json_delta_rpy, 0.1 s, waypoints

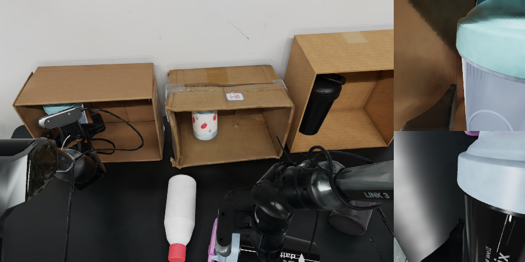R 243 -72 47, -1 -3 -100, 99 -15 0, 81. L 584 381 85, 88 44 -18, 45 -89 1, 93. Camera 15 44 635, 68 1 -73, -2 -100 -3

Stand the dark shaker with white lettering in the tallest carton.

{"right": {"position": {"x": 0.2, "y": -0.2, "z": 2.8}, "rotation": {"roll": 0.0, "pitch": 0.3, "yaw": 0.4}, "grip": 0.64}, "left": {"position": {"x": -11.3, "y": -5.5, "z": -1.1}, "rotation": {"roll": -0.1, "pitch": 0.2, "yaw": 0.0}, "grip": 0.95}}
